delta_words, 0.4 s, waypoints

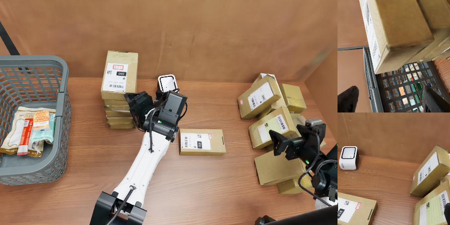R 464 601 343, -25 35 90, 96 0 27, 103. L -45 636 429, -67 37 65, 27 93 -25, 60. Camera 921, 11 84 53, 99 -13 0

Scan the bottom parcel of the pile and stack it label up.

R left 10 down 44 away 21 tipnear 14 ccw 3 tipleft 4 close 33 L right 66 down 64 near 13 tipaway 12 cw 2 tipright 45 close 29
